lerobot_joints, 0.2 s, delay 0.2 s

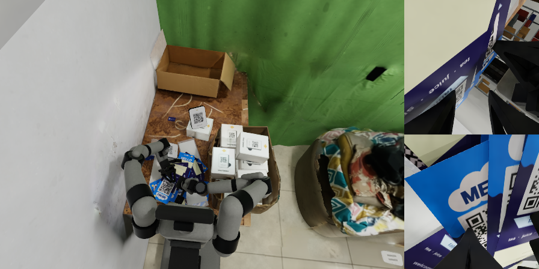R joints -51 33 -99 -124 -60 26 -60, 257 65 66, 24 21 -95, 26 93 27, 0. L joints -66 24 -97 -60 59 66 -81, 276 137 77, -72 -48 -51, -15 -61 78, 34. Camera -118 -45 1298, 51 2 -86, 8 -100 2
{"right_j1.pos": -51.2, "right_j2.pos": 32.8, "right_j3.pos": -99.2, "right_j4.pos": -123.9, "right_j5.pos": -59.8, "right_j6.pos": 25.9, "right_j7.pos": -60.3, "right_grip.pos": 0, "left_j1.pos": -66.3, "left_j2.pos": 24.3, "left_j3.pos": -96.9, "left_j4.pos": -60.1, "left_j5.pos": 58.7, "left_j6.pos": 66.1, "left_j7.pos": -80.8, "left_grip.pos": 38}

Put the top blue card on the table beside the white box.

{"right_j1.pos": -51.0, "right_j2.pos": 32.9, "right_j3.pos": -99.3, "right_j4.pos": -123.7, "right_j5.pos": -59.5, "right_j6.pos": 26.3, "right_j7.pos": -60.9, "right_grip.pos": 0, "left_j1.pos": -66.0, "left_j2.pos": 20.9, "left_j3.pos": -97.6, "left_j4.pos": -52.9, "left_j5.pos": 51.4, "left_j6.pos": 63.1, "left_j7.pos": -89.6, "left_grip.pos": 38}
